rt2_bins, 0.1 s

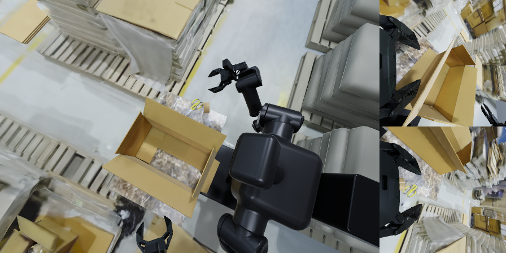R 371 -440 325, 73 33 -60, 39 -92 -3, 95. L 317 372 389, 54 -50 -68, -78 -61 -16, 95. Camera 248 92 1204, 11 -24 -96, -91 -41 0

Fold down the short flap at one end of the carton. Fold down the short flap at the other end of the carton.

0 128 128 128 128 128 128 0 109 102 132 130 136 96 0
